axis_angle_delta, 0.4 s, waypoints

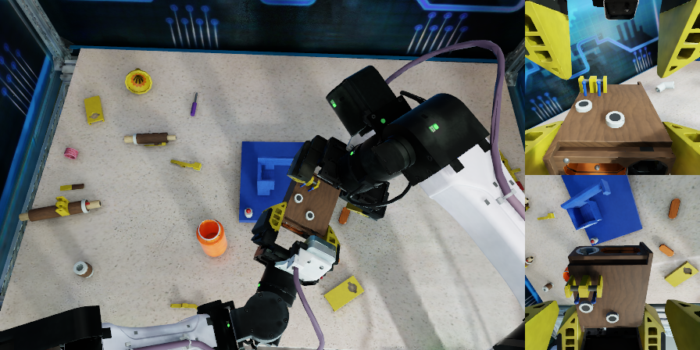R 285 -59 247, 11 32 -94, -32 -88 -34, 88. L 248 -28 206, 94 -34 -1, -32 -88 -34, 76. Camera 34 34 826, 43 1 -90, 4 -100 1

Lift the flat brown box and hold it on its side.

right position: -0.1 -0.2 0.2; rotation: -0.12 -0.83 -0.55 0.2; gripper: 8.8
left position: 0.1 -0.4 0.3; rotation: -0.58 -0.14 -0.80 0.5; gripper: 3.5
